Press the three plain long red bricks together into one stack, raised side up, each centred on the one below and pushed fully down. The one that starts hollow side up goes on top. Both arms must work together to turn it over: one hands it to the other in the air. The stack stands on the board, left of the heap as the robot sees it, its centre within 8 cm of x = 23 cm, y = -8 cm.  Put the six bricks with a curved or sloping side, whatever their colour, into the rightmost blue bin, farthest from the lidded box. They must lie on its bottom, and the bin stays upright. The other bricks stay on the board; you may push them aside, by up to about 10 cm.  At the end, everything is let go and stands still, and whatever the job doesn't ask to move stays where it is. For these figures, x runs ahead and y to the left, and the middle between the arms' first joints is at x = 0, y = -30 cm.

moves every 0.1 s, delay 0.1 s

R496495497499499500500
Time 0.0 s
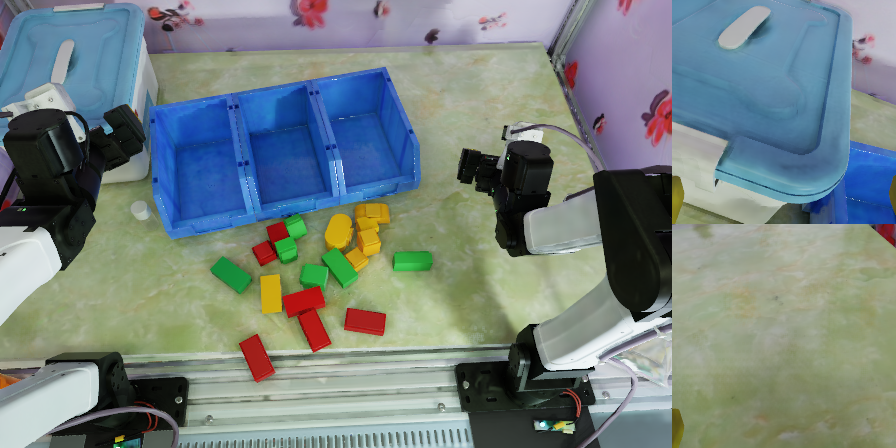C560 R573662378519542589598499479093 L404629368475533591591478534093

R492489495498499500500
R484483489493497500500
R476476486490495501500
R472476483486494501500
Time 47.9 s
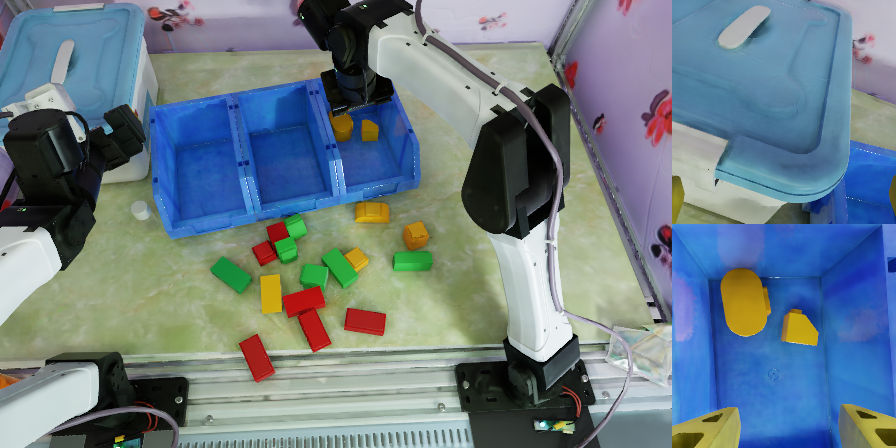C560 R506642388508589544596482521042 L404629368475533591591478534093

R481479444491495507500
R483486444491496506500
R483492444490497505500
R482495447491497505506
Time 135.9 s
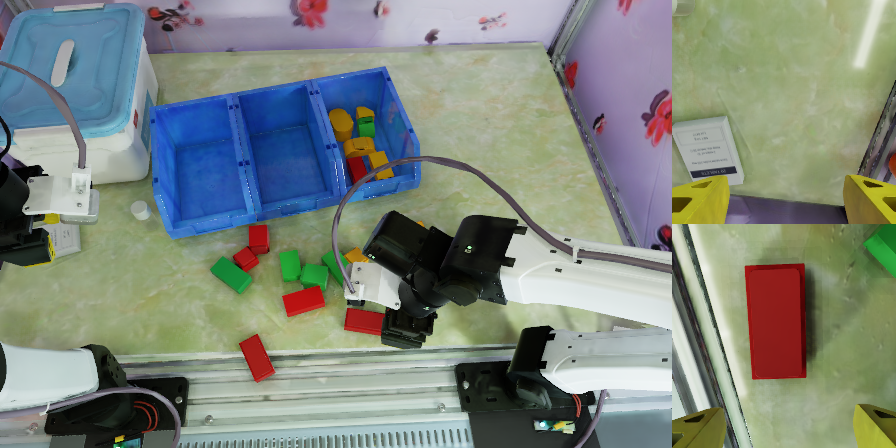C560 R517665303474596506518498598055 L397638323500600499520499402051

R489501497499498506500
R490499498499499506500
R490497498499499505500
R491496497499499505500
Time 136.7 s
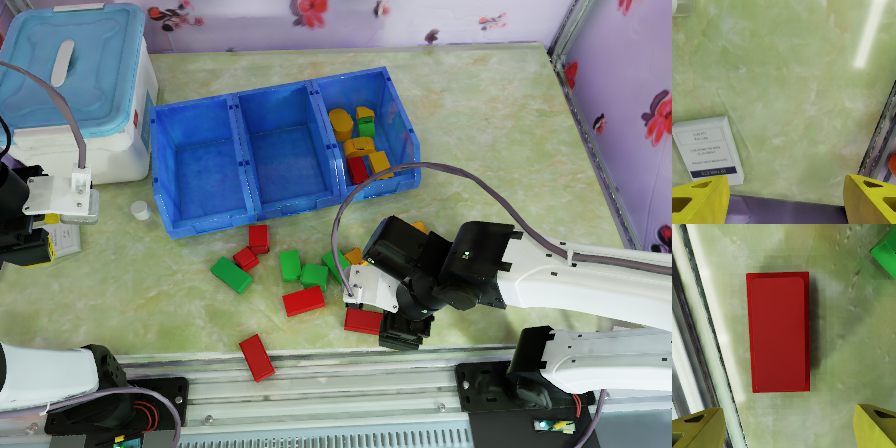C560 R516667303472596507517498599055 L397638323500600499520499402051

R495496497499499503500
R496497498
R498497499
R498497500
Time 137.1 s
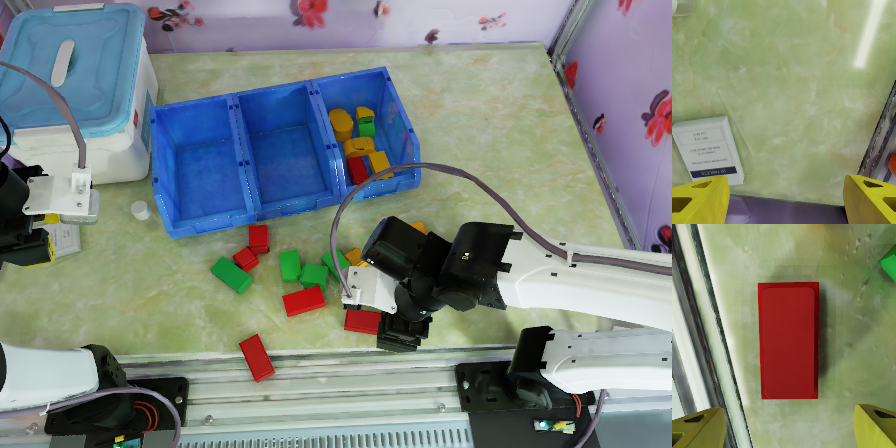C560 R515667302470595505516500599055 L397638323500600499520499402051

R499498501
R499498501
R499498501
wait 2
R498505502
R496512503
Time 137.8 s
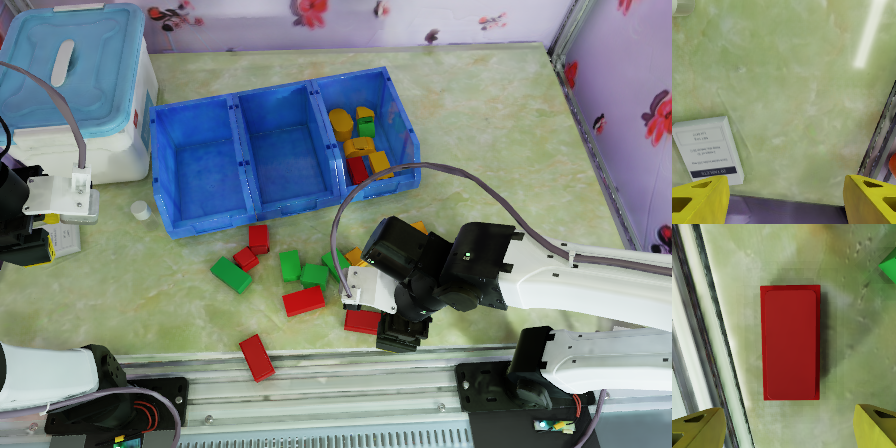C560 R515666302469595505516500599055 L397638323500600499520499402051

R497512502
R500517501
R501518500
R501519500
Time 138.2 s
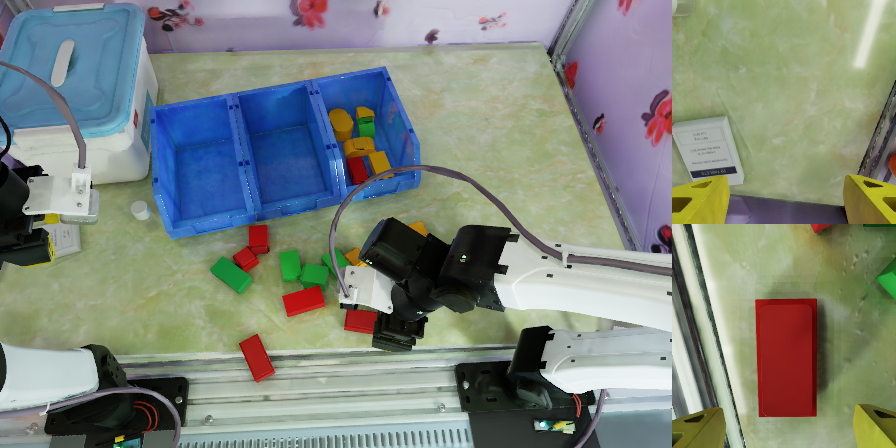C560 R513668303467594506516499599055 L397638323500600499520499402051

R501518500
R501517500
R501516500
R502516499
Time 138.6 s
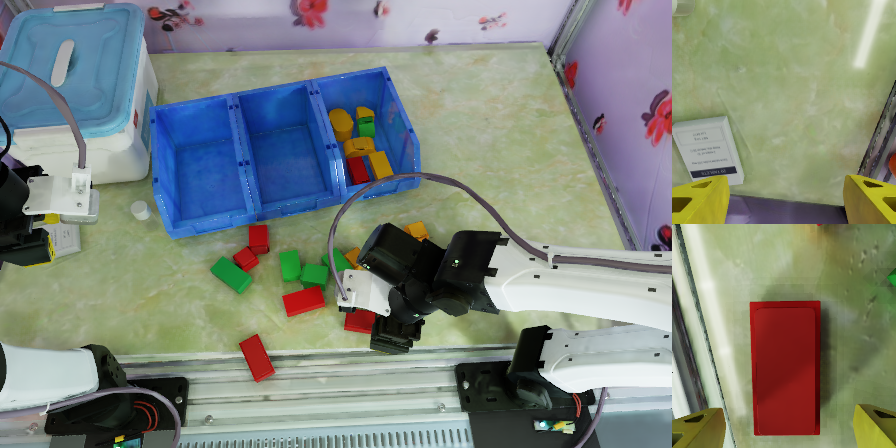C560 R513672303467594506516499599055 L397638323500600499520499402051

R503515499
R503513499
R503510499
R504509498
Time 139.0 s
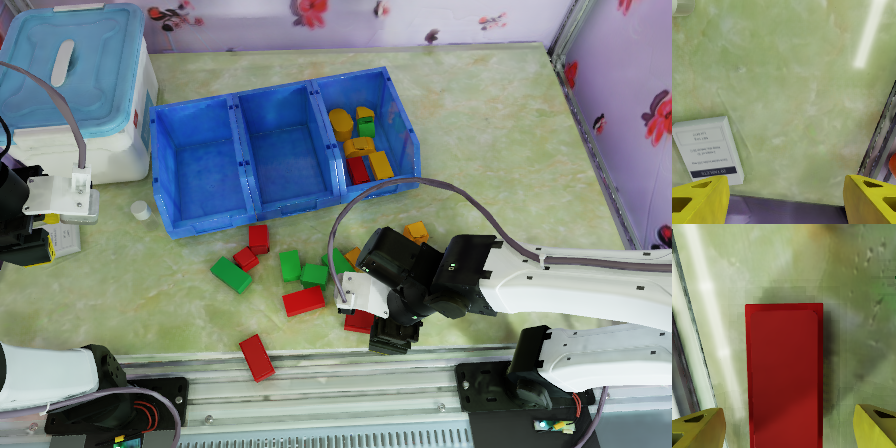C560 R512673303467594506516499599055 L397638323500600499520499402051

R504509498
R505509498499501497500
R505509498499501497500
R505507498
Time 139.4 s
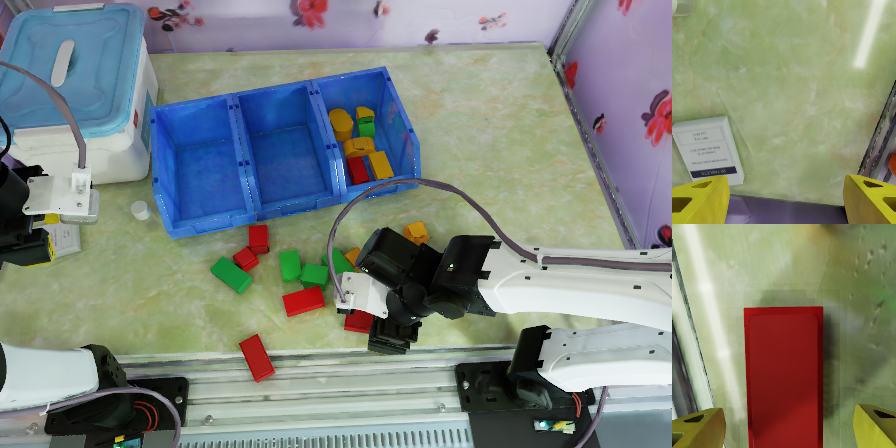C560 R513675303468594506516500599055 L397638323500600499520499402051

R503504499
R501502501
hold
hold
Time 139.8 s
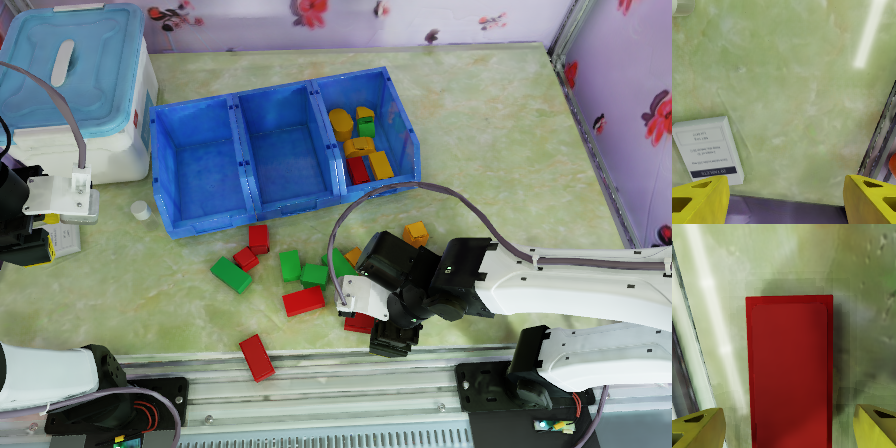C560 R513676302469595505516500599055 L397638323500600499520499402051

hold
hold
hold
R501500501500500500460
R501500501500500500460
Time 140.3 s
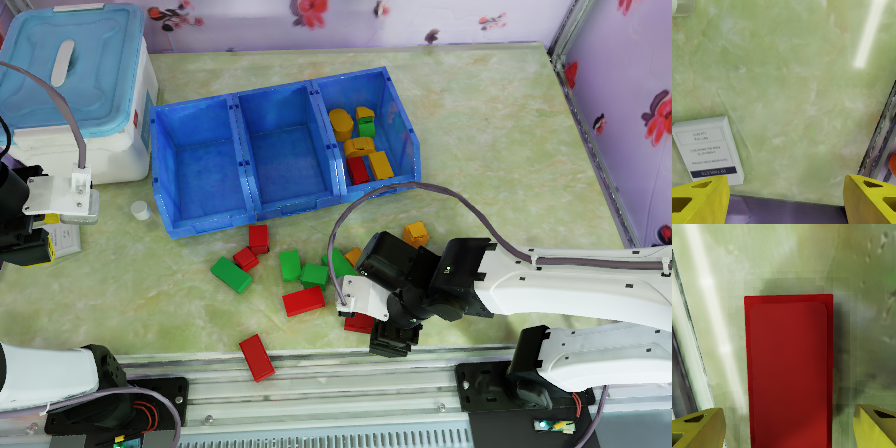C560 R513676302469595505516500599045 L397638323500600499520499402051

R501500501500500500465
R501500500500500500470
R501500500500500500470
R501500500500500500470
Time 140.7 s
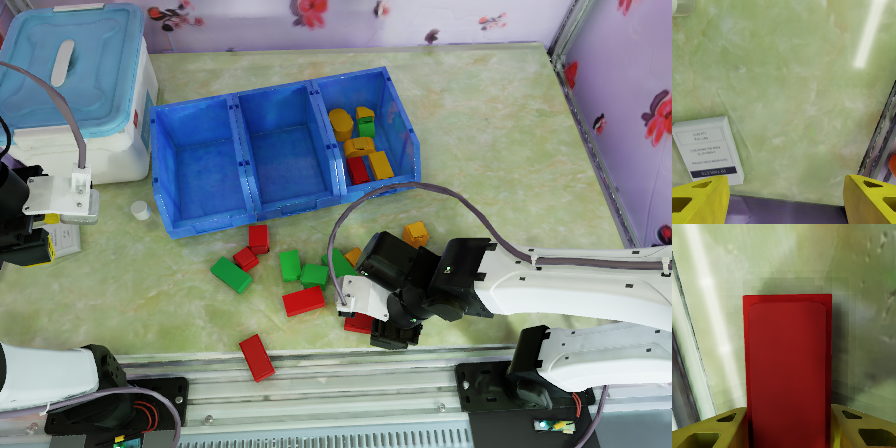C560 R513676303469595505516500599031 L397638323500600499520499402051

R501492500
R501485500
R500471500
R498458501501499501490
R483452506502498502490
R475455508502497502490
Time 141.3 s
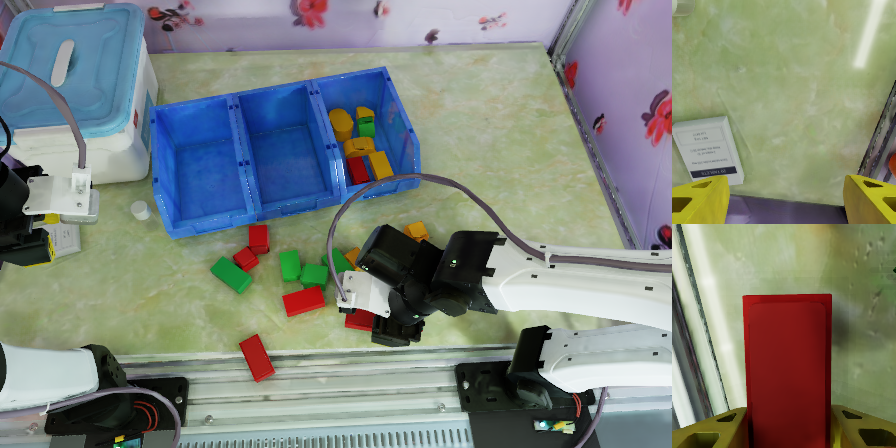C560 R512669303468595506516500599031 L397638323500600499520499402051

R469466508501496500490
R467475507500495498490
R465482507500496498490
R462483508500496499490
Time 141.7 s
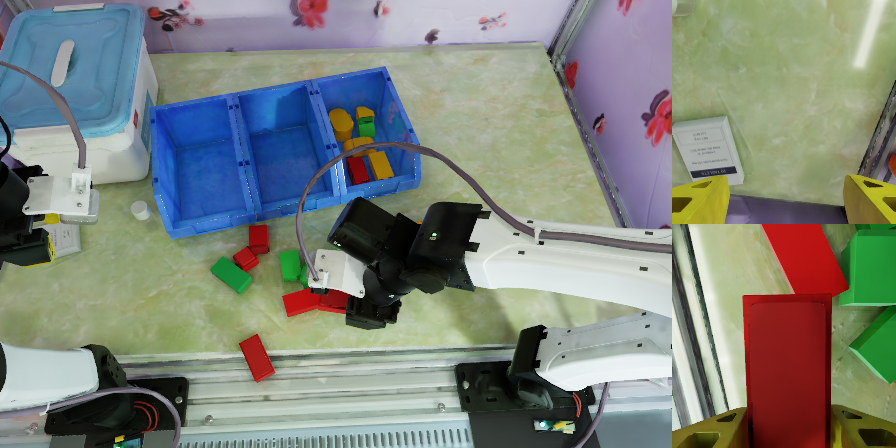C560 R502660306466594506514498599031 L397638323500600499520499402051

R460484508501496500490
R459485509501496501490
R458487509501496501490
R458489510500496500490
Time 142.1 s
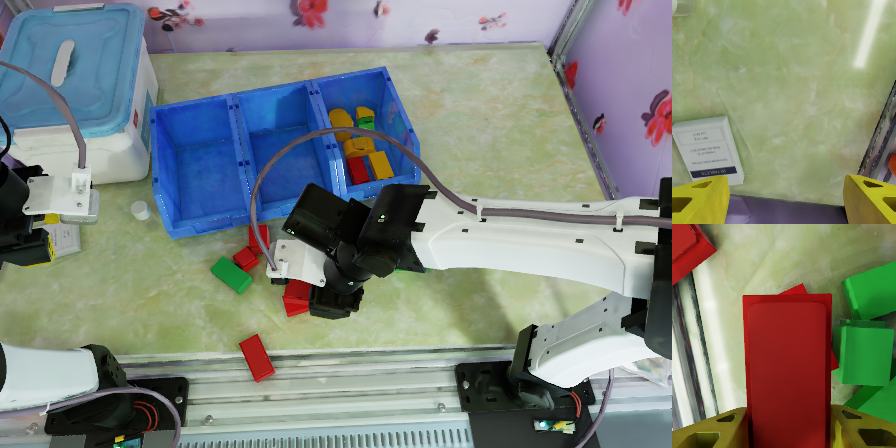C560 R489657309465594505510498599031 L397638323500600499520499402051

R456491509500495500490
R457492508500495500490
R458494507500494499490
R459496507500494499490
